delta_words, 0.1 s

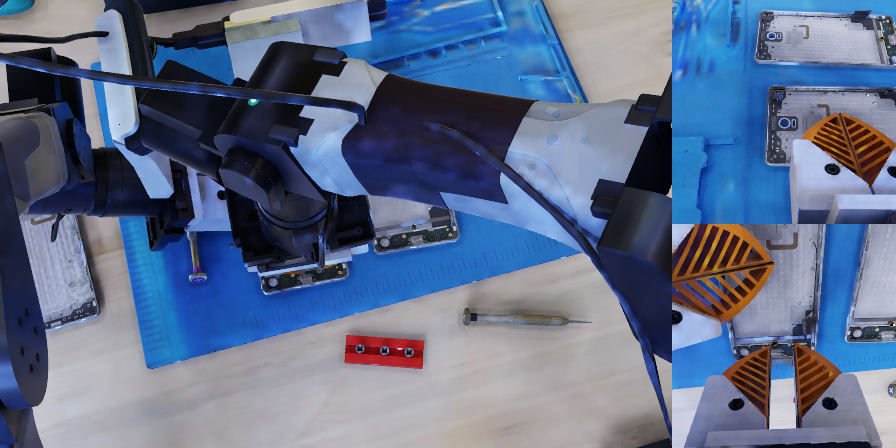R -23 735 227, 2 100 -1, 98 -2 20, 18. L -62 754 306, 86 47 19, 21 0 -98, 0. Camera 771, 0 94 33, 100 0 0

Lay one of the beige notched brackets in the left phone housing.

R left 5 down 10 away 1 tipleft 1 close 3 L left 3 down 9 near 2 tipnear 1 tipleft 2
